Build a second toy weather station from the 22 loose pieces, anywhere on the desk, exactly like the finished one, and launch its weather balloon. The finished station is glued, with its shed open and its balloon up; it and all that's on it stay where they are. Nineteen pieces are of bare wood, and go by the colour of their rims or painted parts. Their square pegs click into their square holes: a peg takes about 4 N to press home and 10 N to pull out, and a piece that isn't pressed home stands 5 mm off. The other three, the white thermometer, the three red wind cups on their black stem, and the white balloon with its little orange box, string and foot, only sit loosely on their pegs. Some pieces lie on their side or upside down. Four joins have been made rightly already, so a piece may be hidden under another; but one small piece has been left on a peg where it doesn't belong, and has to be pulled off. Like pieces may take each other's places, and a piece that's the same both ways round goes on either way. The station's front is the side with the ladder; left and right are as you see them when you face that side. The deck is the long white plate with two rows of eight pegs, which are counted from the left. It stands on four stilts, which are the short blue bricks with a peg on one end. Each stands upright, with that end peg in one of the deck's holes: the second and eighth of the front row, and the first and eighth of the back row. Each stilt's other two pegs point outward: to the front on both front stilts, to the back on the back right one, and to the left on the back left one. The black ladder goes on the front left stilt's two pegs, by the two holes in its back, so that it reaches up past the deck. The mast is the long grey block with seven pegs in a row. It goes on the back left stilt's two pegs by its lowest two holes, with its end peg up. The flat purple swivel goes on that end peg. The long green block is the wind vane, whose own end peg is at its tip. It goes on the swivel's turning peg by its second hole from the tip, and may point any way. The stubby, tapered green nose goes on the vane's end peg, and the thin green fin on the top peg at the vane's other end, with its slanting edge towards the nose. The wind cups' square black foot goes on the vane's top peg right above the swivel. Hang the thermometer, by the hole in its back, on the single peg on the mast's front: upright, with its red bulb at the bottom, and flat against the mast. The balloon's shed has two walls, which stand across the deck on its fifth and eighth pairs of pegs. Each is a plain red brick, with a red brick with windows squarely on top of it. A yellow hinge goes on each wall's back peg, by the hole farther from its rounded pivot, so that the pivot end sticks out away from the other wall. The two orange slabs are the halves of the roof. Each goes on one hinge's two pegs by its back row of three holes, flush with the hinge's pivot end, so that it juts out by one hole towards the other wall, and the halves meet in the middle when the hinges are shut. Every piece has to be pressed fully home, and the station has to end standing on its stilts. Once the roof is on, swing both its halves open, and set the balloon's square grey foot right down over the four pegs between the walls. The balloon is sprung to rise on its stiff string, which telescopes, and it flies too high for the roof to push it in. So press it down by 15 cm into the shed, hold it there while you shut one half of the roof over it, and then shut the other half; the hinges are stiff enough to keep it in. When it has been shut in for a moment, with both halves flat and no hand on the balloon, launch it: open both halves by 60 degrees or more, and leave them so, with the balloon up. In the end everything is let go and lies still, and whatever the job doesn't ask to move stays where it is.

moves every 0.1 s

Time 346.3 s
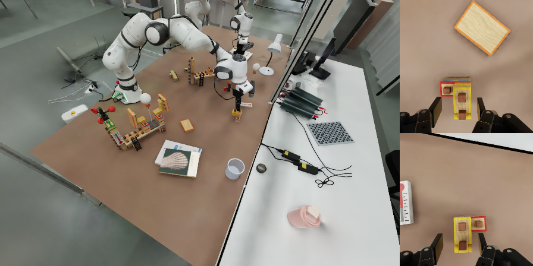C554 R574692448525597497480502402055e448593482 L593694605500600502422501438054e522567680

R507503498 L497497501
R506503498 L497497501
R506503498 L497497500
R505503498 L497497500
R505503498 L497497500
R505503498 L497498501
R505503498 L498498501
R505503498 L498498501
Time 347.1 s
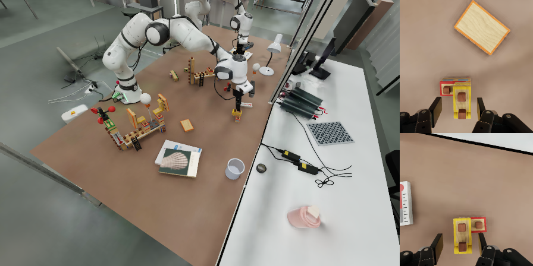C554 R574693447526597496480501402055e448594483 L593694605500600502422501438054e522567681

R505503499 L498498500
R504502500 L498498500
R503501500 L498498500
L498498500
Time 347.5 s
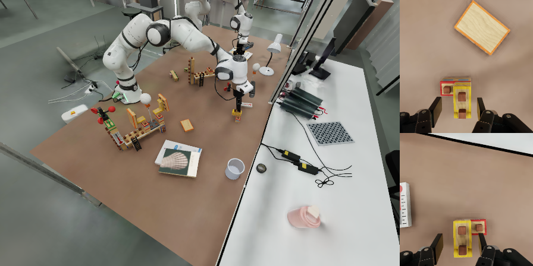C554 R575693447526596495481500402055e449595483 L593694605500600502422501438054e522567681

L498498500
L498499500
L498499500
L498500499
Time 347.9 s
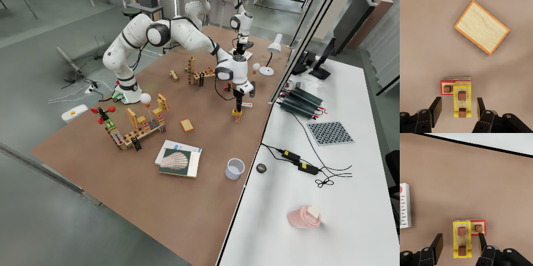C554 R575693447526596495481500402055e449595483 L593693605500600501422501437054e522567681

L498500499
L498501499
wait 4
R502508500 L499509499
R504516500 L500517500499499500500
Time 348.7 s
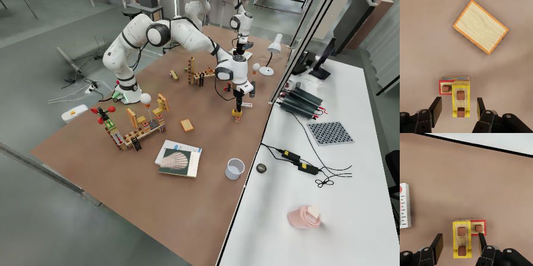C554 R575694447526596495481500402055e449595483 L592694605499600501422500437054e522567681

R506523500 L500525500
R508527499 L501531500
R509526499 L503531499
R510522499 L504530497
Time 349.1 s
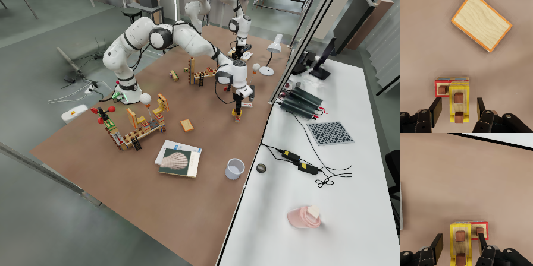C554 R576702447525597494481499402055e452600483 L591700606499600499423499437054e523568680

R509516499 L505525496
R508510499 L505520496
R506506500 L505515496
R505503501 L505512495
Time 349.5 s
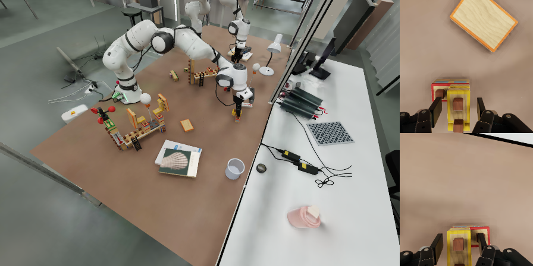C554 R577706446525597493481498402055e453604482 L591704606499600500423499437054e524570678

R504501501 L505509495
R504500502 L505508495
R503499502503500499460 L505508495501500499460
R503500502503500499460 L505508496501500499460
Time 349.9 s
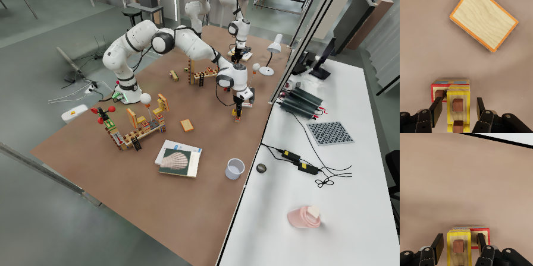C554 R578705446525597493481498402046e453604482 L591705606499600500423499437045e524570678

R502500502503500499460 L505507496501500499460
R501501502503500500463 L505506496501500499464
R501501502503500500469 L504506496501500499469
R501501502503500500469 L504506496501500499469
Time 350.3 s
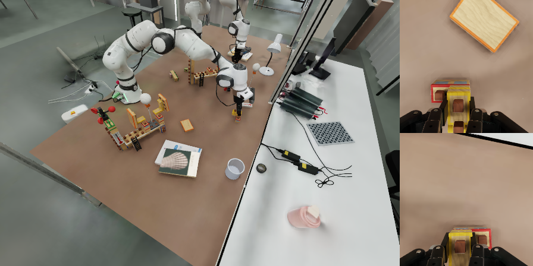C554 R578705446525596493481498402032e453604482 L591705606499600500423499437032e524570678

R501501502503500500469 L504506496501500499469
R500501502 L504506496
R500501502 L504506496
R500501502 L504506496
R500501502 L504506496
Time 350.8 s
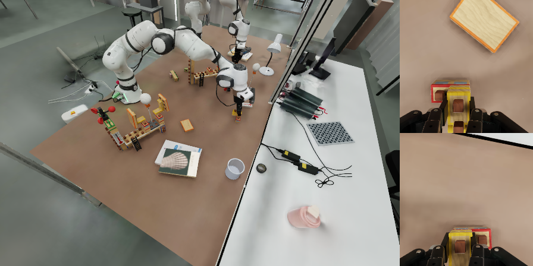C554 R578705446525596494480499402032e453605482 L591705606499600500423499437032e524570678

R500496503 L504501496
R500492503 L504496497
R500485502 L502489498
R499479502 L501482500
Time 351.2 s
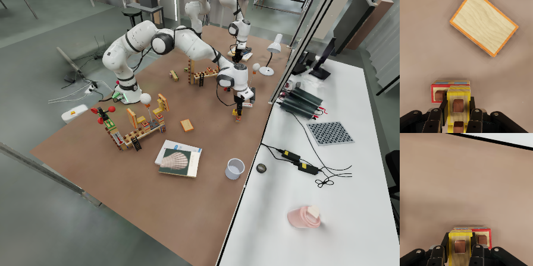C554 R579704446526596494480499402032e453604481 L592705605500600499423499437032e524571677

R498475502 L500476502
R496472502 L499471503
R495474502 L497471506
R494478501 L496471508
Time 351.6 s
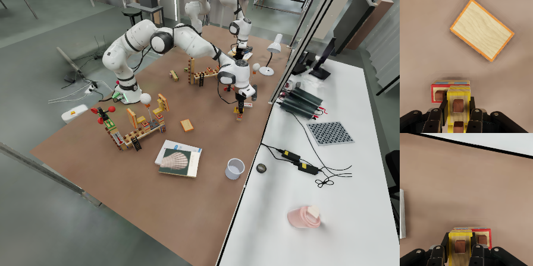C554 R580699447526596495481500402032e453603481 L594702603500600499422499437032e524571677

R493485501 L495475509
R493490500 L495478510
R493493500 L495481511
R493494500 L495482511
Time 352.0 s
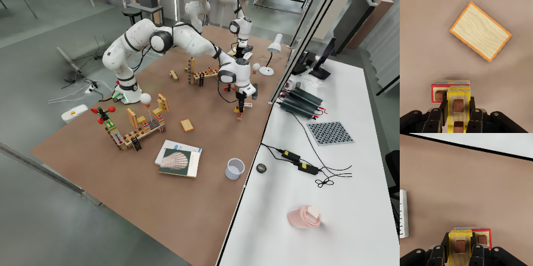C554 R580697447526596495481501402032e452602481 L593701603500600498422499437032e524570678

R493494501 L495482511
R493494501 L495482511
R493494501 L495482511
R493494500 L496484509
R493495500 L496488507
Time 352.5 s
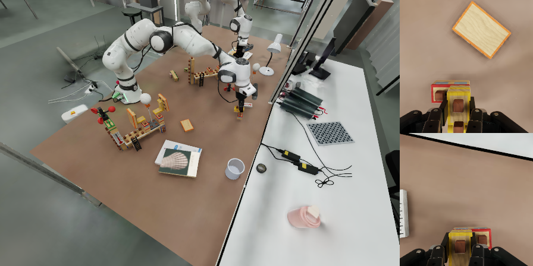C554 R580697447526596496481501402032e452602481 L593697604500600500422500437032e523569679

R493495500 L496495506
R493495501 L496501506
R493495501 L496503506
R493495501 L497503506
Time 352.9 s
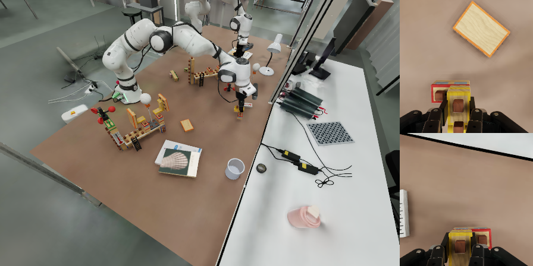C554 R580696447526596496481501402032e452602481 L593696604500600501423500437032e523568680

R494497501 L498502504
R493498501 L499500503
R494498501 L499500502
R494498501 L499500502
R494498501 L499500502
R494498501 L499500502
R494498501 L499500502
R494498501
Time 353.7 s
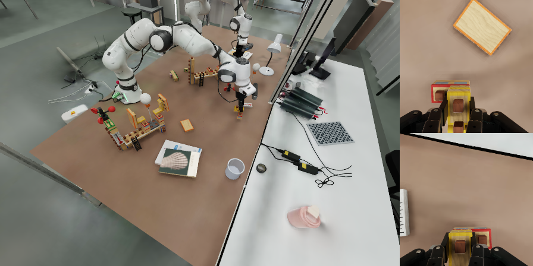C554 R579696446526597496480501402032e452601481 L592696605499600501423500437032e522568680

R495498501
R497498501
hold
hold
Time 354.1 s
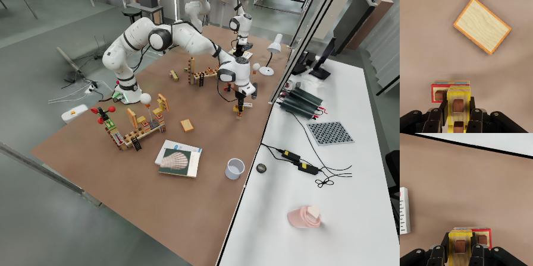C554 R578695447525597496480501402032e451600481 L592696606500600501423500437032e522567680

hold
hold
hold
hold
